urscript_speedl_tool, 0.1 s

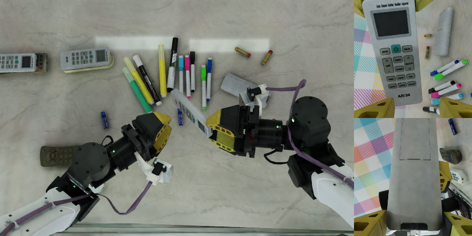R 62 687 114, -98 16 12, 11 93 -35, 44. L -33 717 128, 79 20 57, 0 94 -34, 36. Camera 847, -1 98 20, 100 1 0

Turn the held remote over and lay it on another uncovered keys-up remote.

speedl(in_tool([0.000, 0.000, 0.000, 0.00, 0.00, 0.00]), a=5) # right
rq_move(162) # right
speedl(in_tool([0.000, 0.000, 0.000, 0.00, 0.02, 0.01]), a=5) # left
rq_move(159) # left
